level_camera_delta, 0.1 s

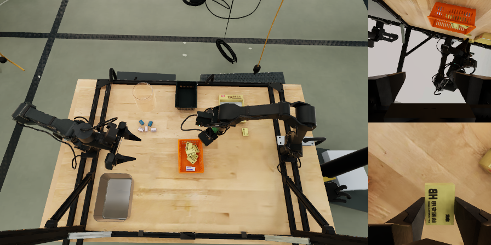R 152 936 364, 0 99 16, 78 -10 62, 27. L -181 808 242, 96 21 -17, 12 25 96, 80. Camera 1009, 0 92 40, 100 0 0

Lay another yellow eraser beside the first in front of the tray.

R544516515498531505473 L500500500500500500500
